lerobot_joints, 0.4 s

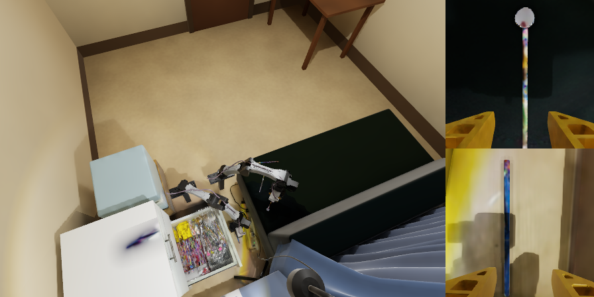R joints 42 174 122 -35 22 40, 402 127 -46, 27 -23 -93, -1 -97 24, 42. L joints 45 129 133 -93 17 96, 337 437 362, 23 -18 -96, -76 -65 -6, 39. Camera 609 -64 1914, -43 17 -89, 36 93 0
{"right_j1.pos": 42.1, "right_j2.pos": 173.7, "right_j3.pos": 121.5, "right_j4.pos": -35.2, "right_j5.pos": 21.5, "right_j6.pos": 40.4, "right_grip.pos": 44, "left_j1.pos": 45.4, "left_j2.pos": 128.6, "left_j3.pos": 132.9, "left_j4.pos": -92.7, "left_j5.pos": 17.2, "left_j6.pos": 95.8, "left_grip.pos": 42}

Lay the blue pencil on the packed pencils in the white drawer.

{"right_j1.pos": 43.8, "right_j2.pos": 176.7, "right_j3.pos": 119.2, "right_j4.pos": -30.4, "right_j5.pos": 21.6, "right_j6.pos": 42.2, "right_grip.pos": 44, "left_j1.pos": 45.4, "left_j2.pos": 128.6, "left_j3.pos": 132.9, "left_j4.pos": -92.7, "left_j5.pos": 17.2, "left_j6.pos": 95.8, "left_grip.pos": 42}
